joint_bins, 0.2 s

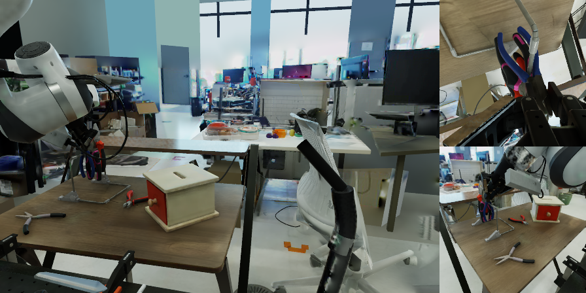R joints 26 32 -16 -122 -37 201 61, 669 226 164, 61 25 -75, -2 95 31, 22. Camera -56 -398 373, 94 25 -25, 26 -97 0

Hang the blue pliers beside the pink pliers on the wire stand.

128 128 128 128 129 128 127 0
